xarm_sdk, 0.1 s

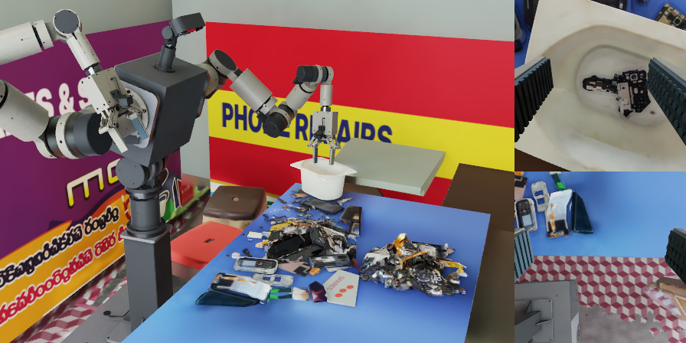R 221 -489 424, 49 2 -87, -6 -100 -5, 76. L 463 351 138, 5 -21 -98, -95 29 -11, 60. Camera 932 -1612 833, -32 88 -34, 94 35 0
right.set_servo_cartesian([220.6, -488.6, 424.2, -176.8, -29.4, -4.8])
right.set_gripper_position(850)
left.set_servo_cartesian([462.7, 351.4, 138.2, -173.6, -10.7, -108.2])
left.set_gripper_position(671)

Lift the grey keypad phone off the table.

right.set_servo_cartesian([261.4, -471.9, 410.6, -177.8, -25.5, -7.4])
left.set_servo_cartesian([462.6, 351.4, 138.0, -173.6, -10.7, -108.2])
left.set_gripper_position(677)
